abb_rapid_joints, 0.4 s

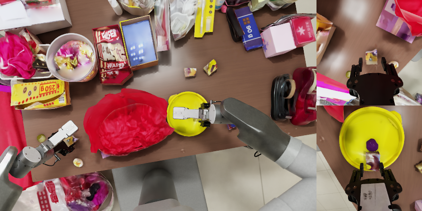R joints 62 67 -80 -115 12 55 60, 329 -239 69, 2 13 -99, 98 -22 -1, 42. L joints -100 78 122 -115 -51 49 -31, 339 281 81, 14 -22 -97, -85 -52 -1, 50. Camera 358 -74 1175, 4 -1 -100, -20 -98 0
T_ROB_R: MoveAbsJ [61.8,67.3,-79.9,-115.2,12.2,55.3,60.5], vmax, fine, tool0;
T_ROB_R: g_MoveTo 41.6;
T_ROB_L: MoveAbsJ [-100.0,78.0,122.4,-115.4,-50.7,48.7,-30.6], vmax, fine, tool0;
T_ROB_L: g_MoveTo 50.1;

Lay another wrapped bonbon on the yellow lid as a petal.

T_ROB_R: MoveAbsJ [67.4,62.4,-79.3,-105.7,11.2,51.1,66.7], vmax, fine, tool0;
T_ROB_R: g_MoveTo 41.7;
T_ROB_L: g_MoveTo 50.8;
